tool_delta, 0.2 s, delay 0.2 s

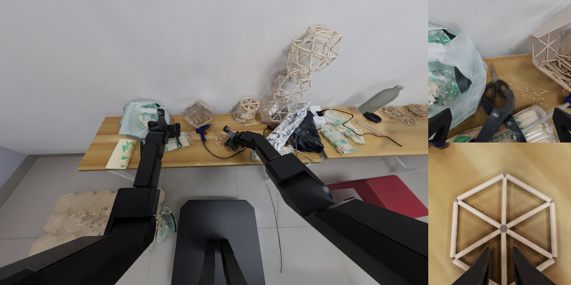R 84 645 371, -45 82 35, 60 -1 80, 22. L -244 502 400, -7 51 85, 99 13 1, 99. Base. Camera 659, 0 87 50, 100 0 0

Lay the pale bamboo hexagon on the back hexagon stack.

R503502501500501500501 L500500500500500500500 B500500500
